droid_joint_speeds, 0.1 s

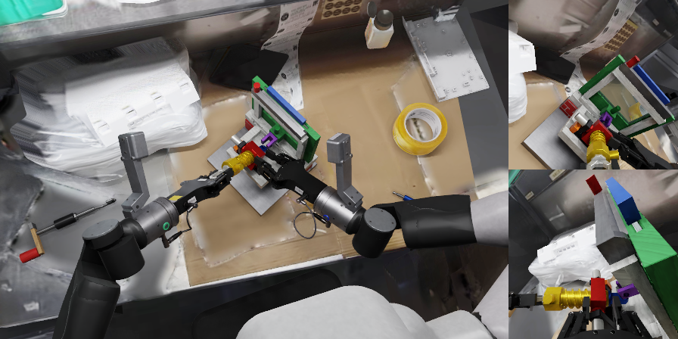R joints 42 60 -98 -117 82 -37 -23, 414 -73 125, 83 51 -22, 33 -77 -54, 29. L joints -12 43 29 -116 -94 46 13, 402 26 160, 37 -78 -50, -43 -62 65, 32. Camera 108 61 1099, 29 -10 -95, -34 -94 0

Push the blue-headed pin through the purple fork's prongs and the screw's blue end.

[-0.08, 0.26, -0.08, -0.23, -0.14, -0.11, 0.02, 0.51, -0.09, 0.11, 0.16, 0.01, 0.94, 0.01, -0.77, 1.00]
